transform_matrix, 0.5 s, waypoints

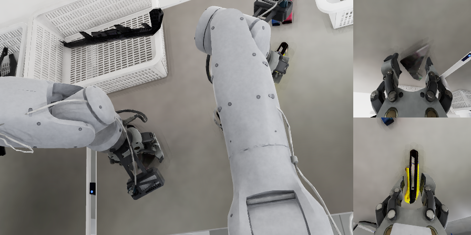R 532 -109 27, 28 -11 -95, -39 -92 -1, 41. L 318 165 26, -5 -2 -100, -52 86 1, 64. Camera 161 -207 727, 32 38 -87, 12 -93 -36
right matrix: 0.875 -0.394 0.280 0.532 -0.379 -0.919 -0.110 -0.109 0.301 -0.009 -0.954 0.027; gripper: 0.041
left matrix: -0.854 -0.517 -0.053 0.318 -0.517 0.856 -0.024 0.165 0.058 0.007 -0.998 0.026; gripper: 0.064

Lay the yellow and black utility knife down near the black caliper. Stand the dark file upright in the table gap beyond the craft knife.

right matrix: 0.939 0.167 0.302 0.484 0.149 -0.985 0.081 -0.038 0.311 -0.031 -0.950 0.052; gripper: 0.000
left matrix: -0.464 -0.871 -0.164 0.348 -0.786 0.490 -0.379 0.195 0.410 -0.047 -0.911 0.082; gripper: 0.024
